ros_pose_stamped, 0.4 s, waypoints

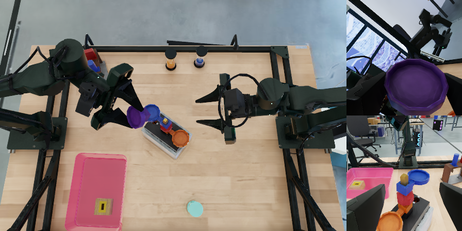R -5 -80 288, -1 97 -25, 100 1 0, 54. L -45 87 372, -60 -79 -11, -46 45 -77, 56. Camera -226 -8 932, 31 0 -95, 0 -100 -1
right_pose: {position: {x: -0.0050, y: -0.0802, z: 0.2879}, orientation: {x: -0.554, y: -0.563, z: -0.432, w: 0.436}}
right_gripper: {position: 0.0543}
left_pose: {position: {x: -0.0453, y: 0.0870, z: 0.3724}, orientation: {x: 0.016, y: -0.745, z: 0.524, w: 0.413}}
left_gripper: {position: 0.0559}

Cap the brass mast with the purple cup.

right_pose: {position: {x: -0.0050, y: -0.0803, z: 0.2881}, orientation: {x: -0.554, y: -0.563, z: -0.432, w: 0.436}}
right_gripper: {position: 0.0545}
left_pose: {position: {x: -0.0223, y: 0.0324, z: 0.3145}, orientation: {x: 0.282, y: -0.759, z: 0.325, w: 0.489}}
left_gripper: {position: 0.0150}
